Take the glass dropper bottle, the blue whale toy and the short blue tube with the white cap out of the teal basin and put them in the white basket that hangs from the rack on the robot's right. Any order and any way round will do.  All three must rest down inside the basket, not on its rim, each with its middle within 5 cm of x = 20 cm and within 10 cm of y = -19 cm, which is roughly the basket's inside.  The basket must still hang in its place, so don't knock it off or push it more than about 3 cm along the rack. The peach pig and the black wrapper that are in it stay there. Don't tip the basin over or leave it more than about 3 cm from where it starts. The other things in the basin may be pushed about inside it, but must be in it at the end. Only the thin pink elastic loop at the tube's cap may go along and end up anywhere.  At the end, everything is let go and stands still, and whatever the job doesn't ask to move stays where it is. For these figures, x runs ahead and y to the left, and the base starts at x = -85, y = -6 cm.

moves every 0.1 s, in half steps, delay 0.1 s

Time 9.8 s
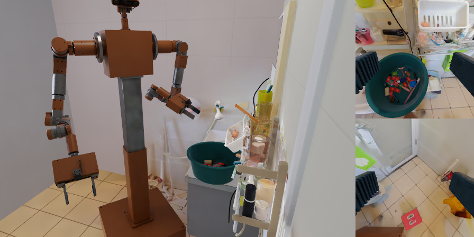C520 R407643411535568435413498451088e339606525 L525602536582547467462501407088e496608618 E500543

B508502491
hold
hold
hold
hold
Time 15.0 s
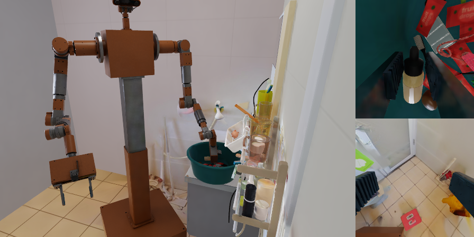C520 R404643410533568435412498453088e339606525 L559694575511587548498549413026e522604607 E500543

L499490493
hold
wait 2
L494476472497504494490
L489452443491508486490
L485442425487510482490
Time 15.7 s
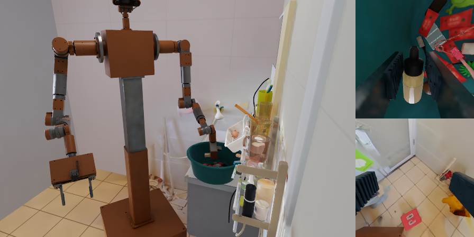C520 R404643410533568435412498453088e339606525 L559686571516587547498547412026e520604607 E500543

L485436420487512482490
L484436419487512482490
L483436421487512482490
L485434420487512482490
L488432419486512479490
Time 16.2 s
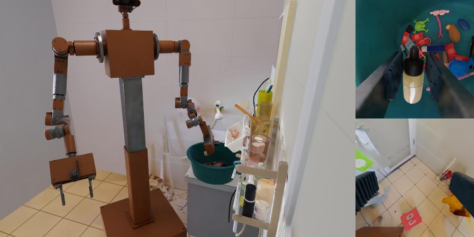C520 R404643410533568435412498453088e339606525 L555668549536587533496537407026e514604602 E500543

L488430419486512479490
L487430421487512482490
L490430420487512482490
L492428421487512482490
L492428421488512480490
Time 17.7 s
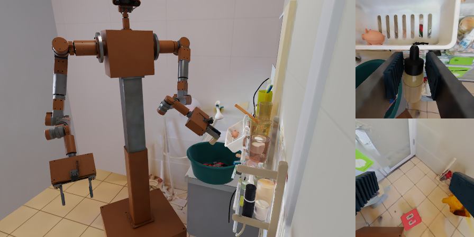C520 R404643410533568435412498453088e339606525 L549610486582556484475509403026e512588570 E500543

L557426451490510485490
L546464472494504490490
L531500489
L524510492
L524508492
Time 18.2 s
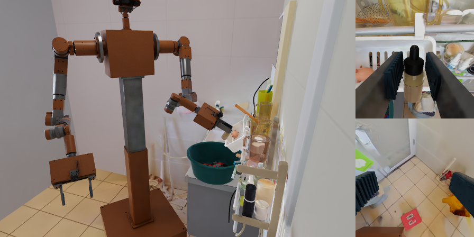C520 R404643410533568435412498453088e339606525 L560599477585546476471505405026e519583567 E500543

L516504495
L513508496
L518516496
L521516495
L518512496
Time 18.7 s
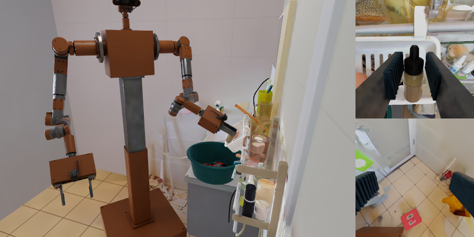C520 R404643410533568435412498453088e339606525 L565603475586546476471505405026e521583567 E500543

L518512496
L520516497
L518514496
L516512495
L510506498498500499514
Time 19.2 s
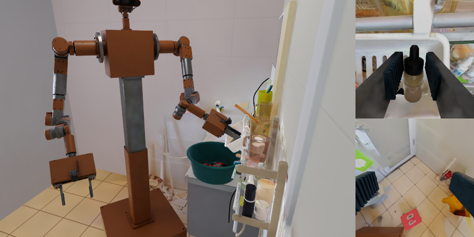C520 R404643410533568435412498453088e339606525 L570606474586546476471505405026e523583567 E500543

L504500502498500499505
hold
hold
hold
hold
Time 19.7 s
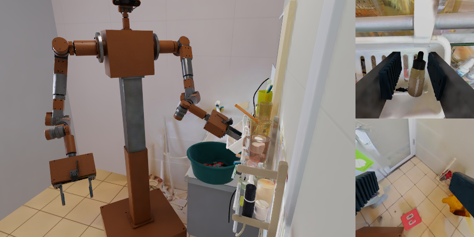C520 R404643410533568435412498453088e339606525 L571607474586546476471505404032e524583567 E500543

hold
L488494501
L479490505
L476488508
L476488508
L477488506
L485492503
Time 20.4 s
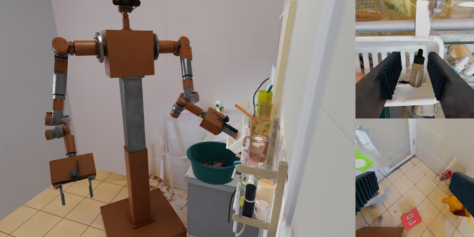C520 R404643410533568435412498453088e339606525 L566604475586546476471504404032e522584568 E500543

L466476525508504502500
L441456548514508503500
L440450559518510505500
L450450566520512506500
L453450568521512504500
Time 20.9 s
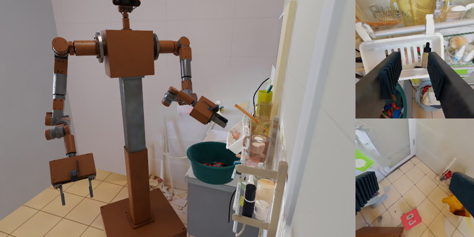C520 R404643410533568435412498453088e339606525 L554593487583550477466515407032e519586570 E500543

L450450569522512505500
L454452562520512506504
L461456554518510505500
L478476529510506503500e482500495
L495492502e486504502
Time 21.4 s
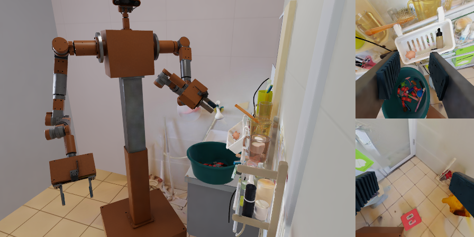C520 R404643410533568435412498453088e339606525 L543581503579558479456530415035e518587570 E500543

hold
hold
hold
L503512499503502499500e502504505
L512542495511510501500e508514520
L523582494522518505500e518526539
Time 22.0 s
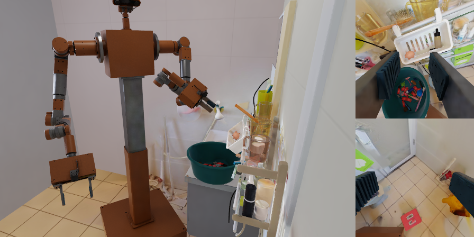C520 R404643410533568435412498453088e339606525 L542583503578559478453531417035e517588572 E500543

L532620499532526508500e524534558
L538654509538532509500e529540574
L538684527542536515500e534542590
L536704548542538520500e537540603
L534710572538538522500e536536612
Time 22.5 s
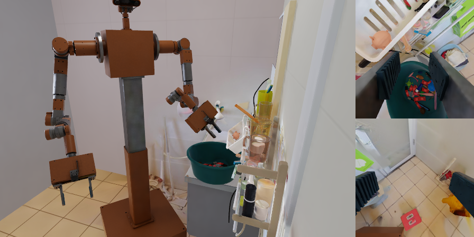C520 R404643410533568435412498453088e339606525 L551623504564574477428547449035e524597590 E500543

L529708596536536526500e535528615
L523696611531530527500e533520614
L521674619525526526500e531512609
L522646622517522523500e529504603
L519620616512516520500e525498590
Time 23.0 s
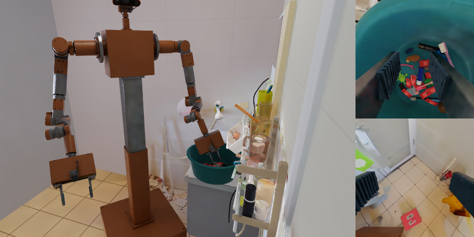C520 R404643410533568435412498453088e339606525 L557675529536592484407535488035e533603619 E500543

L516590599510512516500e521494572
L511562574507508513500e514494550
L509534543503504506500e508496529
L505510516e502498513
hold
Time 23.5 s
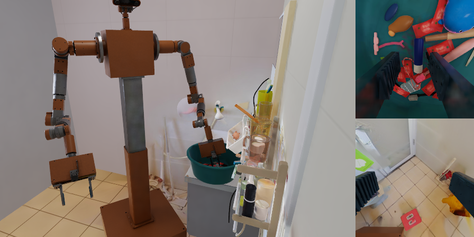C520 R404643410533568435412498453088e339606525 L560693549524596487403524499035e538602634 E500543

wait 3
L502512501504500509500
L503524499508500515500
L508524497508498515500
L508522497508498515500
L508522497510498516500
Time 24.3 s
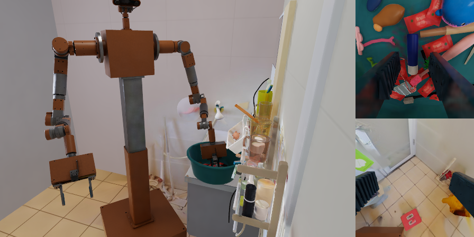C520 R404643410533568435412498453088e339606525 L559698550513599493401513499035e541601629 E500543

L508524497509498518500
L509516496505498512500
L506516497
L503524499503500504500
L500522500502500505500
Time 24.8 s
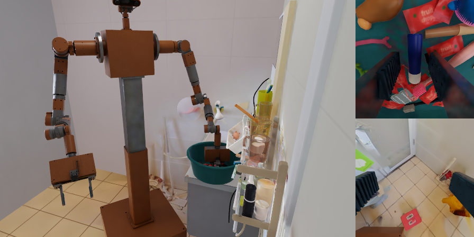C520 R404643410533568435412498453088e339606525 L561705550502600499400502499035e544599621 E500543

L501518498
L501518498
L500510500500500500465
L500502500500500500465
L497500501500500500476
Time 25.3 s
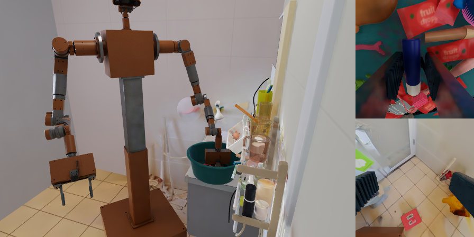C520 R404643410533568435412498453088e339606525 L561708548500600498400500498019e543599618 E500543

L501500503500500500488
L499502502500500500490
L500500500500500500490
L499500502502500501490
L499482502
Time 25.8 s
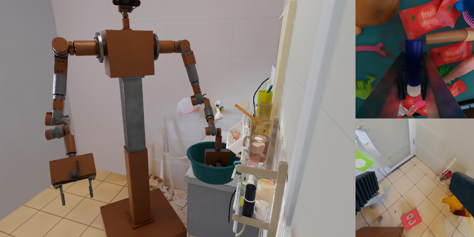C520 R404643410533568435412498453088e339606525 L561708548500600498400500498011e544599618 E500543

L500462500
L502432501
L502406501
L503444499
L501488498
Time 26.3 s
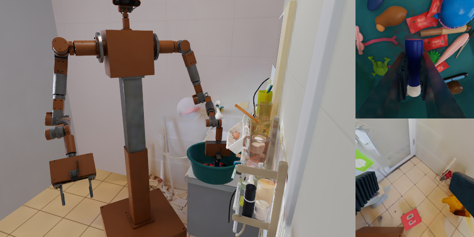C520 R404643410533568435412498453088e339606525 L562693549500600499400500499011e547598624 E500543

hold
hold
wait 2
L500466491492490494490
L499432484486480488490
L494418481484476487490
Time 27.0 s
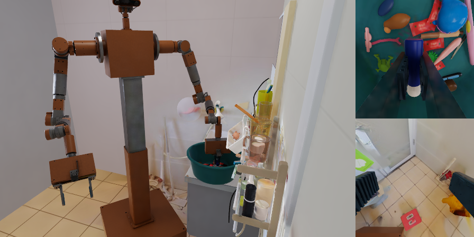C520 R404643410533568435412498453088e339606525 L561687547503600495400503493011e546598627 E500543

L494412481482474486490
L491414470481474485490
L485420463482474486490
L482424452482474486490
L480426444481474485490
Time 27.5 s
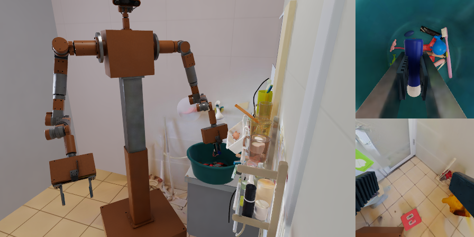C520 R404643410533568435412498453088e339606525 L560663540521596482407514466011e538602630 E500543

L474430437481474485490
L473434432482474486490
L472434429482474486490
L473434427481474485490
L472434429481476485490
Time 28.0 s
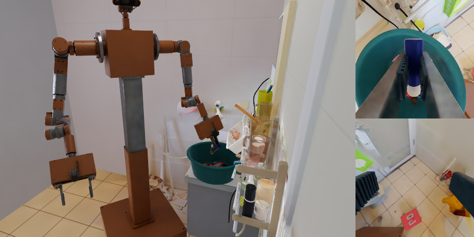C520 R404643410533568435412498453088e339606525 L554644523541587474422519440011e524605616 E500543

L474434430481476485490
L474434430482474486490
L474432430481474488490
L478432430481474485490
L483434433481474485490
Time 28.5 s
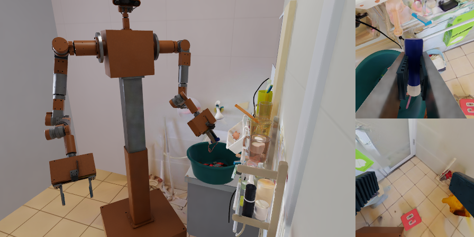C520 R404643410533568435412498453088e339606525 L548627505560575473443516419011e511602596 E500543

L515434436482474486490
L546434443483474484490
L566434447482474484490
L576436449482476486490
L555466468490486493490
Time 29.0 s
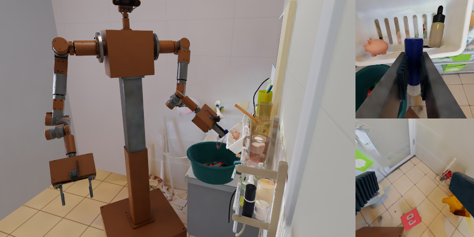C520 R404643410533568435412498453088e339606525 L558610489576561478467508406011e508594579 E500543

L531494484496494495490
L525506491
L525506491498498499490
L520504492
L518508496
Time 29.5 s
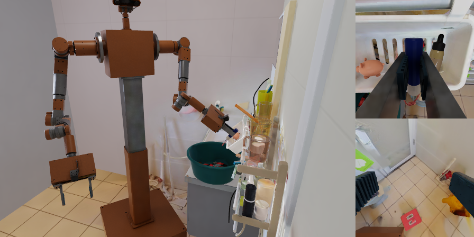C520 R404643410533568435412498453088e339606525 L567608485579558480472504404011e513590574 E500543

L521514495
L522516496
L520514497
L518516496
L521516495
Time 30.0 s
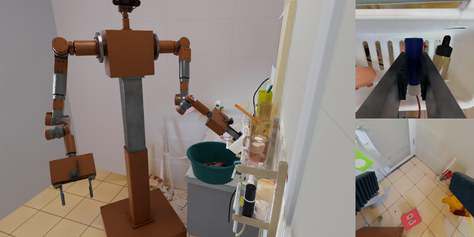C520 R404643410533568435412498453088e339606525 L572612483579558480472504404011e515590574 E500543

L514508498
L512508499
L515512497
L510506498500498500516
L503502499500498500516
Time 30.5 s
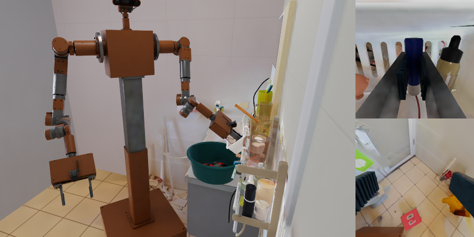C520 R404643410533568435412498453088e339606525 L576615482579558480472504404014e517589574 E500543

L501500498500500500510
hold
hold
hold
L474482507
L448462513
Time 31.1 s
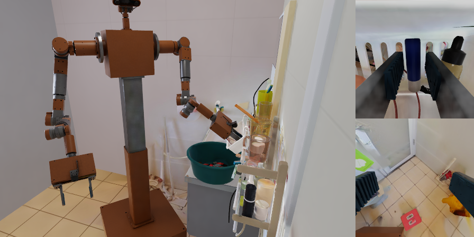C520 R404643410533568435412498453088e339606525 L575614483579558481474504404026e517589574 E500543

L439452531504504500508
L439448552510508503508
L447448563513510505511
L453448568513510505509
L454448571513510505512
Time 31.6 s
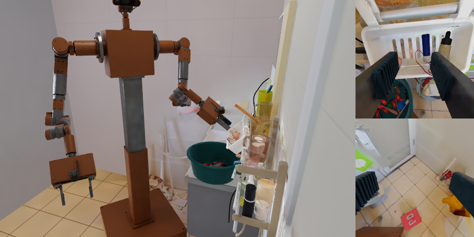C520 R404643410533568435412498453088e339606525 L561600495577561481468512406041e511592577 E500543

L456448572515512506509
L456448572515512506512
L455446569515512506509
L458452564513512505510
L463456557512510504507
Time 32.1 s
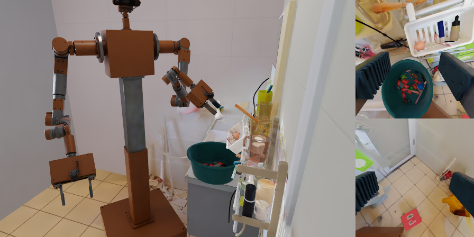C520 R404643410533568435412498453088e339606525 L548586516572568484458524413062e508594578 E500543

L480476530506506501500
L496492503
hold
hold
L503508495503502499500e503502504
L510524481508512497500e514508516
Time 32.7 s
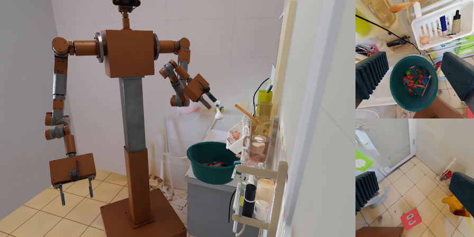C520 R404643410533568435412498453088e339606525 L545582521571569484454527415066e509593578 E500543

L518550466514526494500e530518534
L521580459521538491500e546526554
L521612459526544493500e557528568
L519642467530548498500e564526576
L512670486535552502500e569522588
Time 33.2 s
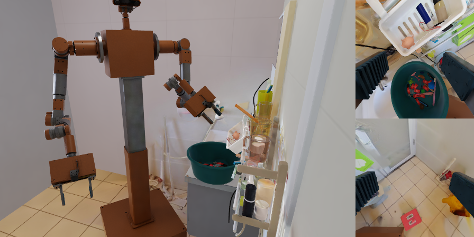C520 R404643410533568435412498453088e339606525 L549602510567569472431542441066e519598589 E500543

L504692513537552508500e573516594
L502704544536548514500e574508600
L500704572535540520500e572500596
L500690595531532523500e567492592
L502666609526526523500e561486586
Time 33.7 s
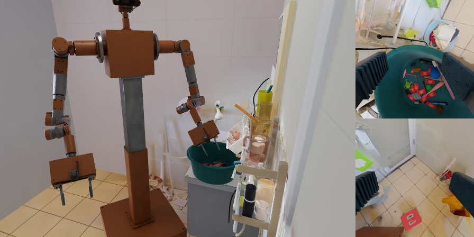C520 R404643410533568435412498453088e339606525 L548655517541586470409541492066e538601614 E500543

L506636614523518521500e553482575
L508604601518512518500e542482558
L507574578513508514500e530486543
L506540548508502506500e517490523
L504512518e507496508
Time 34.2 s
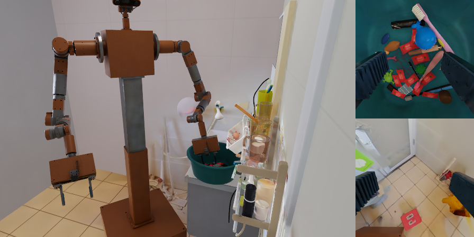C520 R404643410533568435412498453088e339606525 L549685542522596481404525511066e550597630 E500543

hold
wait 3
L497510492500502509500
L495520484500502518500
L498516486499500515500
L501514485499500515500
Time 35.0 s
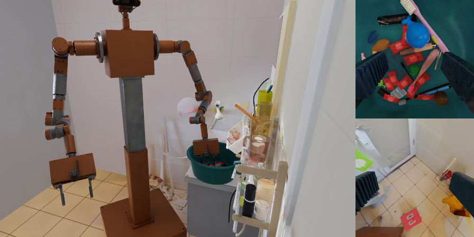C520 R404643410533568435412498453088e339606525 L547689541513597481402515512066e552596629 E500543

L499518484500502518500
L501516480499502515500
L499518484500502513500
L497522485500500513500
L498520486498500512500
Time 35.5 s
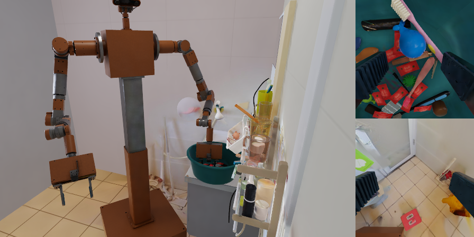C520 R404643410533568435412498453088e339606525 L546695538498598481401500514066e555594625 E500543

L499522488499500506500
L499524493
L498520495
L498520495
L498524495
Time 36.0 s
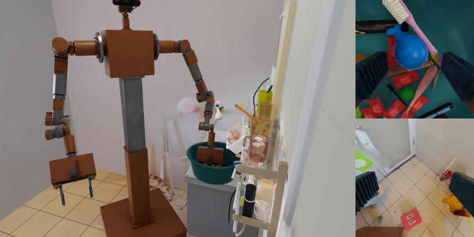C520 R404643410533568435412498453088e339606525 L546701536494598481401496513066e553594621 E500543

L497520496
L497514496
L499508497500502500460
L501502498500502500460
L501500498500500500460
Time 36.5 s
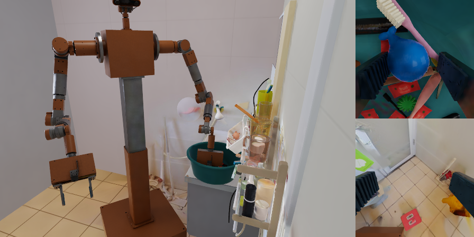C520 R404643410533568435412498453088e339606525 L546705535494598481401496514050e551595619 E500543

L500500500500500500460
L500500500499500502464
L500500500499500502465
L500500500500500500465
L499480502
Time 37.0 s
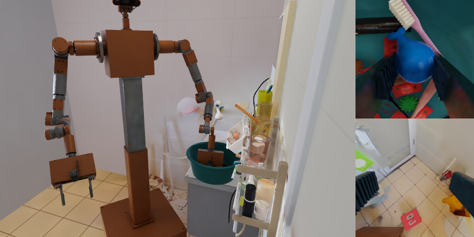C520 R404643410533568435412498453088e339606525 L546705535493598480401496514037e552595619 E500543

L501460503
L503432506
L504406509
L503444506
L502490501
